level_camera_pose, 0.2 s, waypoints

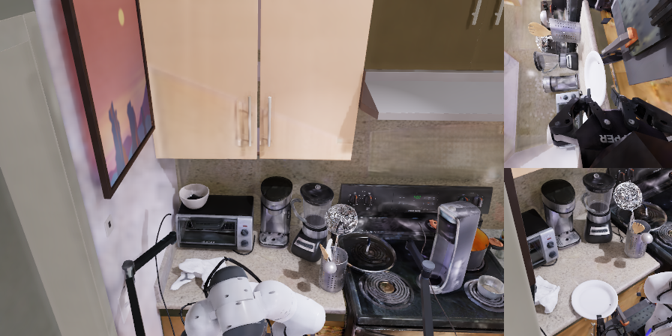R -85 1349 1109, 54 29 79, -17 96 -24, 46. Camera 1397, 0 49 87, 100 0 0
R479837527554529579483596476046

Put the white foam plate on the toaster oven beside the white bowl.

R476844528559506581497600495046
